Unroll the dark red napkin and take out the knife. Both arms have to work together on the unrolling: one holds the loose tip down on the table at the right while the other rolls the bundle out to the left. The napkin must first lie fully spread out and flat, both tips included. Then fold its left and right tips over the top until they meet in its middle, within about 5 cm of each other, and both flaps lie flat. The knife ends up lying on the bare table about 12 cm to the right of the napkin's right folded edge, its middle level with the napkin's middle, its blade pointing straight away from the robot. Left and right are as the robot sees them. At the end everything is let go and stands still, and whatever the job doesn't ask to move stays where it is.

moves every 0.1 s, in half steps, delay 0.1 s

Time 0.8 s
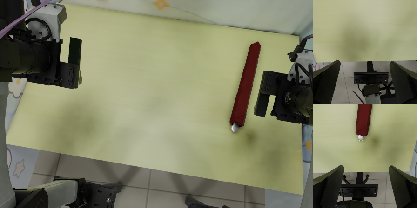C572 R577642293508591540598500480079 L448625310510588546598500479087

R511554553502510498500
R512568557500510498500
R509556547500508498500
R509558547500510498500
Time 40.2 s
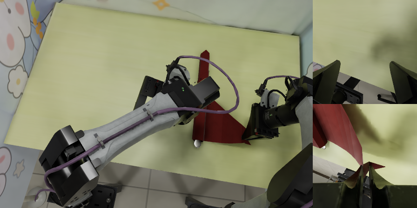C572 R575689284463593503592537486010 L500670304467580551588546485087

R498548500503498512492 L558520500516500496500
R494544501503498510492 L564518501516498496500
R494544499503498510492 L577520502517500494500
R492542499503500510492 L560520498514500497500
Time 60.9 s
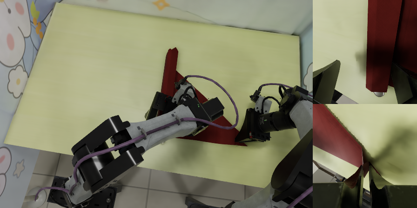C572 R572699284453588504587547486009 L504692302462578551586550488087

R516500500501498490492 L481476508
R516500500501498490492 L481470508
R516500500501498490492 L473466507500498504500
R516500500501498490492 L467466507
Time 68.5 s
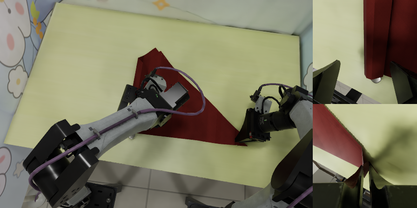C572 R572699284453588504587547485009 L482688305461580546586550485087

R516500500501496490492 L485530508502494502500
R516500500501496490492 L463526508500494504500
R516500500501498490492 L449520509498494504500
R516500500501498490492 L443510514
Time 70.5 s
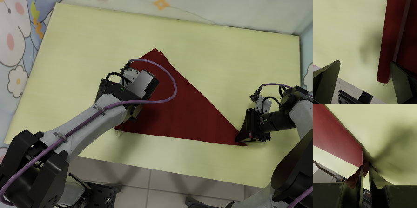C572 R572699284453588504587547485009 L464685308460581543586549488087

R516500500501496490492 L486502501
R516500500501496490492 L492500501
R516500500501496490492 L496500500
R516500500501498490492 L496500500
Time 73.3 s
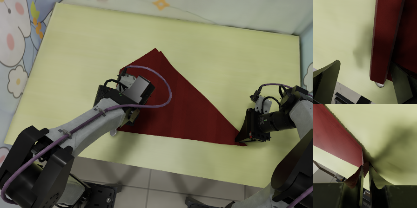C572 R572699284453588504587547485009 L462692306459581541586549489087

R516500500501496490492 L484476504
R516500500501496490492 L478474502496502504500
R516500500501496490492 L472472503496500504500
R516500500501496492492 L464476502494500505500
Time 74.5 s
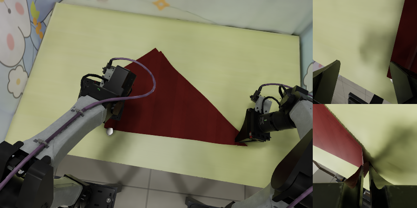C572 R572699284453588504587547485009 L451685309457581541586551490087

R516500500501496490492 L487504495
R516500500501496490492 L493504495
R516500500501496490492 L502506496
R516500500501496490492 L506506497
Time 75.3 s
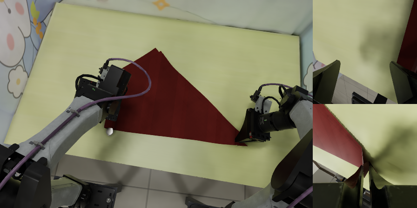C572 R572699284453588504587547485009 L449685308457581539585551488087

R516500500501496490492
R516500500501496490492
R516500500501496490492
R516500500501496490492
R516500500501496492492
R516500500501496490492
R516500500501496490492 L522504496499500486500
R516500500501496490492 L545508491499500474500
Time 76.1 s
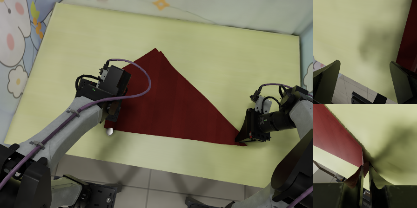C572 R572699284453588504587547485009 L449686308458582539586550487087

R516500500501496492492 L563512490498500462500
R516500500501496490492 L575514488500498456500
R516500502501496490492 L573524490499498452500
R516500500501496490492 L565532491499498450500
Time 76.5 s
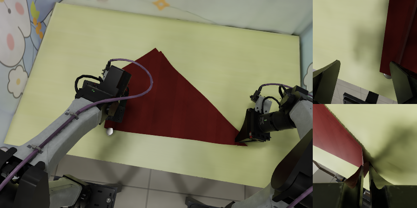C572 R572699284453588504587547485009 L456687306471588538592536486087

R516500500501496490492 L546536493500498462500
R516500500501498492492 L534536499501498474500
R516500500501498490492 L519532506502496484500
R516500500501496490492 L509532511503494490500
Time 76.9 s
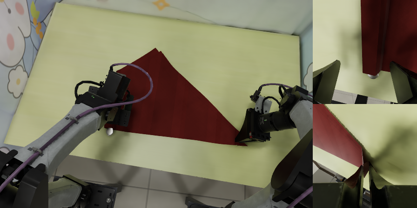C572 R572699284453588504587547485009 L462693304486592537596521483087

R516500500501496492492 L495524511501494492500
R516500500501496492492 L485520510499494494500
R516500500501496490492 L487516507
R516500500501496490492 L488514505
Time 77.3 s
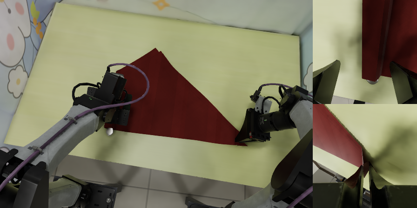C572 R572699284453588504587547485009 L461695305488592538597518487087

R516500500501496490492 L488512503
R516500500501496490492 L486512501
R516500500501496492492 L482510502
R516500502501496490492 L484508502496502500500
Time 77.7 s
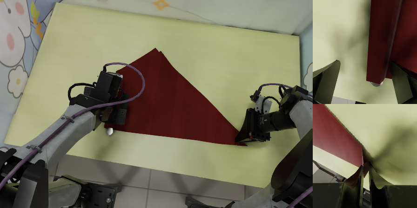C572 R572699284453588504587547485009 L459696306488592538598518487087

R516500500501496490492 L482506504
R516500500501496490492 L482506502
R516500500501496492492 L482506502
R516500500501496492492 L482506502499500506500
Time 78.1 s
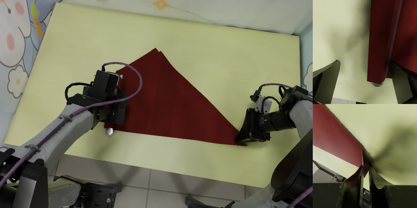C572 R572699284453588504587547485009 L458696306491593537598515486087

R516500502501496490492 L482506502499498506500
R516500502501496490492 L482506502499498506500
R516500500501496490492 L482504502499498506500
R516500500501496492492 L484504502499498506500
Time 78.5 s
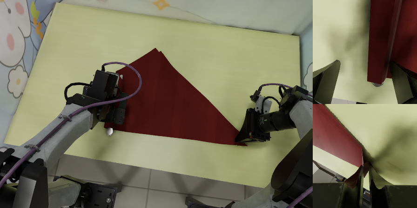C572 R572699284453588504587547485009 L458696306492593537598514486087

R516500500501498492492 L484504502499498508500
R516500500501496490492 L484504502499498508500
R516500502501496490492 L484504502499498508500
R516500500501496490492 L486502501499498508500
R516500500501496490492 L486502501499498508500
R516500500501496490492 L486502501499498508500
R516500500501496492492 L486502501499498508500
R516500500501496492492 L486502499499498508500
R516500502501496490492 L486502501499498508500
R516500500501496490492 L486502501499498508500
R516500500501496490492 L486502499499498508500
R516500500501496492492 L486496501499498508500
R516500500501496492492 L486490501499498508500
R516500502501496490492 L484482502499498508500
R516500500501496490492 L482474502499498508500
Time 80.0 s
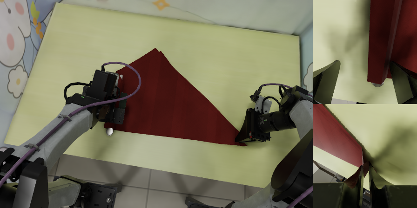C572 R572699284453588504587547485009 L458696306493593536598514485087

R516500500501496492492 L478468502499498508500
R516500502501496490492 L474460505501498508500
R516500502501496490492 L466458505501498508500
R516500502501496490492 L460458506501498508500
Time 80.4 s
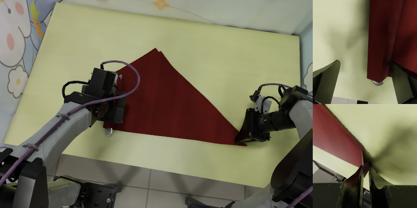C572 R572699284453588504587547485009 L457695306493593535598513485087

R518500502503498492492 L454462507501498508500
R518500502503498492492 L452468507501498510500
R518500502503498492492 L460476504501500508500
R518500502503498492492 L466482499499500510500
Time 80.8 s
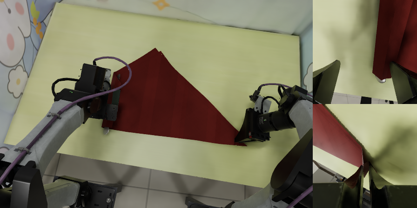C572 R572699284453588504587547485009 L453692307493594535598512486087

R518500502503498492492 L470486499499500510500
R516500502503498492492 L474490499499500508500
R516500502503498492492 L478494498499502506500
R516500502503498492492 L476496496
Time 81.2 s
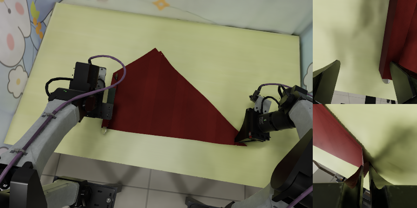C572 R572699284453588504587547485009 L449691308491593535598514487087

R518500502503498492492 L476498496
R516500502503498492492 L483500496
R516500502503498492492 L497502494
R516500502503498492492 L517504494497504494500
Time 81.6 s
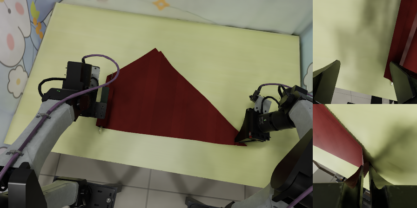C572 R572699283454589503587546485009 L443690309485592535597520488087

R516500502503498494492 L527504493497504490500
R514500503503498494492 L530504495497504488500
R514500503503498494492 L532504495497504486500
R514500503503498494492 L530504495497504486500
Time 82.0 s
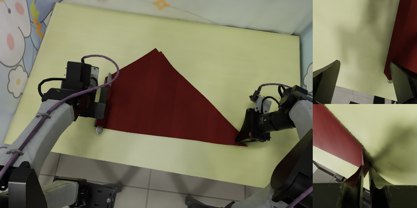C572 R573699283454589503588546485009 L442690308483592535597523488087

R515500505503498494492 L528502495497502488500
R515500505503498494492 L526502495497502488500
R512500503503498494492 L522502496499502490500
R513500505503498494492 L514500497499500494500
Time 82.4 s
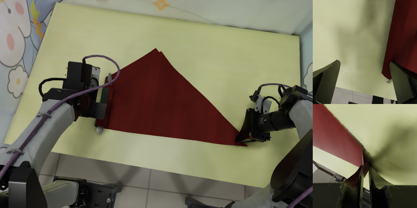C572 R573699283454589503588545485009 L443690308485593535597520487087

R513500505503498494492 L510500497
R513500505504498496492 L506498497
R513500505504498496492
R513500505504498496492
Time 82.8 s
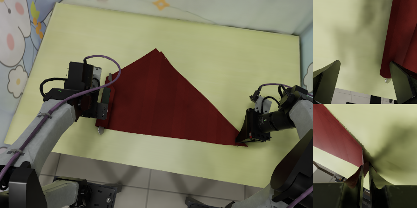C572 R573699283455589503588545485009 L445690308488593535598518487087

R513500505504498496492
R513500505504498496492 L494498503
R513500505504498496492 L492496505
R513500505504498496492 L492496505
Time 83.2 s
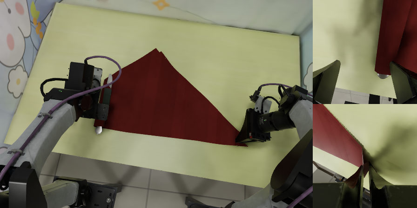C572 R573699283455589503588545485009 L446691307489594533598516487087

R513500505504498496492 L494496505
R513500505504498496492 L494496505
R513500505504498496492 L500486500
R513500505504498496492 L503476494
R513500505504498496492 L531480491
R513500505504498496492 L555484490506500501500
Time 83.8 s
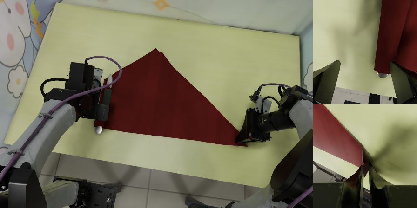C572 R573699283455589503588545485009 L446690306489594533598516486087

R513500505504498496492 L550508495506498501500
R513500505504498496492 L528526499506494501500
R513500505504498496492 L498540502504490502500
R513500505504498496492 L488546505504492504500
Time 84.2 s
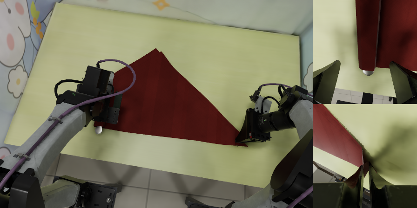C572 R573699283455589503588545485009 L454691304491594534597516484087

R513500505504498496492 L483534512504496504500
R513500505504498496492 L474520517504496504500
R513500505504498496492 L468508519504496504500
R513500505504498496492 L463508516
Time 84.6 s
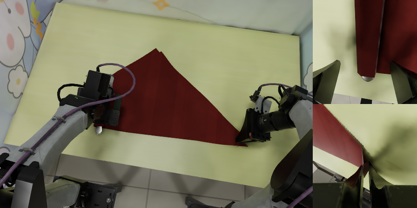C572 R573699283455589503588545485009 L453696304490593534598516486087

R513500505504498496492 L465508510
R513500505504498496492 L465510508
R513500505504498496492 L475504507
R513500505504498496492 L484498504498506502500
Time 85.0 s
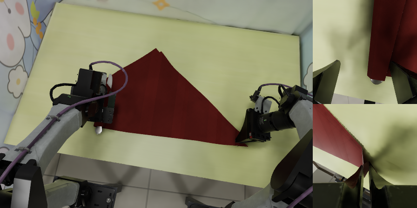C572 R573699283455589503588545485009 L448695306488593535598517489087

R513500505504498496492 L490490503498506502500
R513500505504498496492 L488482503
R513500505504498496492 L484474506
R513500505504498496492 L481466508
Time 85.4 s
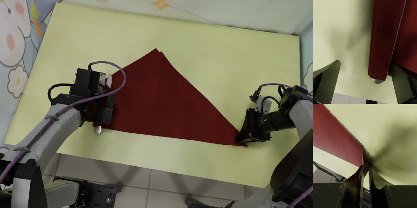C572 R573699283455589503588545485009 L447695305488593534598517488087

R513500505504498496492 L475462511
R513500505504498496492 L469462511
R513500505504498496492 L465468512
R513500505504498496492 L463474512504504504500
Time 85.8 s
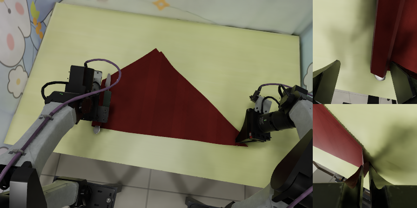C572 R573699283455589503588545485009 L445693306489594533598515488087

R513500505504498496492 L465480512502504504500
R513500505504498496492 L469480513502506504500
R513500505504498496492 L473482513502506504500
R513500505504498496492 L473484513502506504500
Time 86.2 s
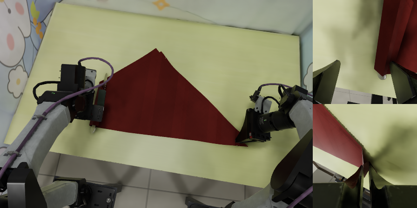C572 R573699283455589503588545485009 L441692306489594533598515488087

R513500505504498496492 L473486513504504504500
R513500505504498496492 L477486510504504504500
R513500505504498496492 L479486510505504506500
R513500505504498496492 L481486510505504506500
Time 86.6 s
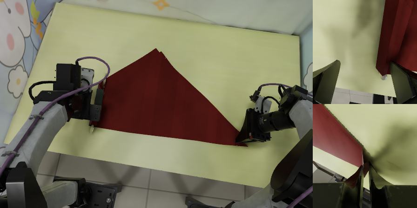C572 R573699283455589503588545485009 L440691306491594533598514487087

R513500505504498496492 L483486510503502506500
R513500505504498496492 L483486510503502506500
R513500505504498496492 L483486510503502506500
R513500505504498496492 L485488510503502506500
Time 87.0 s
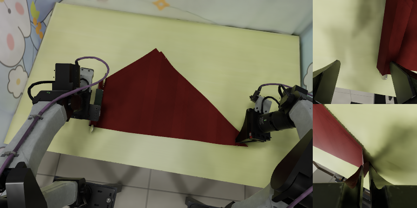C572 R573699283455589503588545485009 L439691306491594533598514487087

R513500505504498496492 L491492507
R513500505504498496492 L495494507
R513500505504498496492 L498496504
R513500505504498496492 L500496502
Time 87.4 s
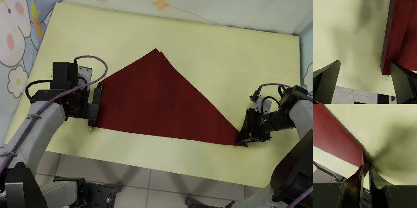C572 R573699283455589503588545485009 L438690307489594533598517486087

R513500505504498496492
R513500505504498496492
R513500505504498496492
R513500505504498496492
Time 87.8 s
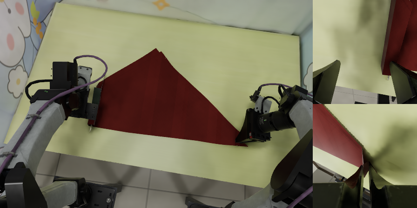C572 R573699283455589503588545485009 L437690307488593534597517486087

R513500505504498496492
R513500505504498496492
R513500505504498496492
R513500505504498496492
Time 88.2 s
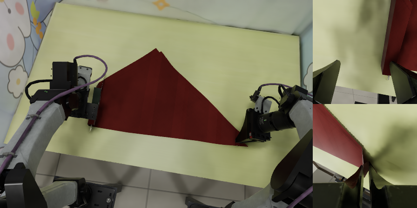C572 R573699283455589503588545485009 L437690308488593534597517486087

R513500505504498496492
R513500505504498496492
R513500505504498496492
R513500505504498496492 L502492498
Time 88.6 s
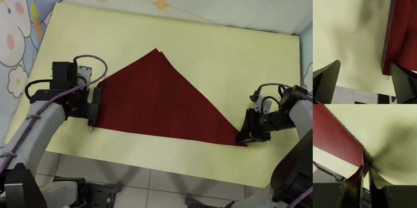C572 R573699283455589503588545485009 L437690308488593534597517486087

R513500505504498496492 L502482496
R513500505504498496492 L531486493
R513500505504498496492 L561494490
R513500505504498496492 L555504490
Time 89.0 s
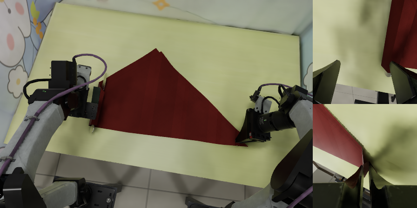C572 R573699283455589503588545485009 L439687307489593535597517486087

R513500505504498496492 L537528490
R513500505504498496492 L511548493500492500500
R513500505504498496492 L499558494498492502500
R513500505504498496492 L493566493496494502500
